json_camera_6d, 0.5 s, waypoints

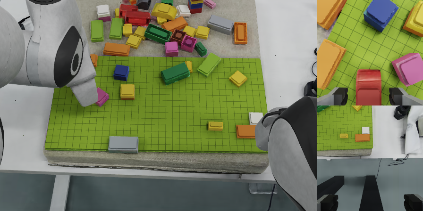R 238 71 567, -1 48 87, 100 4 -2, 78. L -189 -62 874, -1 46 89, 44 80 -41, 50. Camera 786, 0 -46 -89
{"right": {"position": [0.238, 0.071, 0.567], "rotation": [0.044, -0.874, 0.484, 0.999, 0.042, -0.015], "gripper": 0.078}, "left": {"position": [-0.189, -0.062, 0.874], "rotation": [0.899, -0.385, 0.207, 0.437, 0.800, -0.410], "gripper": 0.050}}

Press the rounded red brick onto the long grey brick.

{"right": {"position": [0.238, 0.071, 0.567], "rotation": [0.044, -0.874, 0.484, 0.999, 0.042, -0.015], "gripper": 0.078}, "left": {"position": [-0.189, -0.056, 0.887], "rotation": [0.905, -0.379, 0.193, 0.425, 0.804, -0.415], "gripper": 0.051}}
